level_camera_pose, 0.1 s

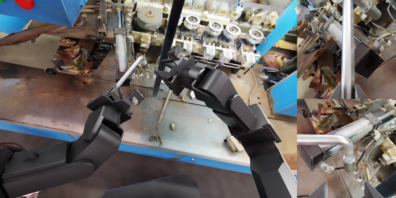R 76 391 304, -66 44 62, 57 -24 78, 37. L -57 419 234, 7 35 94, 67 68 -30, 13. Camera 766, 8 89 44, 100 -9 0
R519598326434544562557476578037 L486605309507535594567568470013

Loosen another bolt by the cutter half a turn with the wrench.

R518598328435544561557476578038 L486605309507534594567568470000
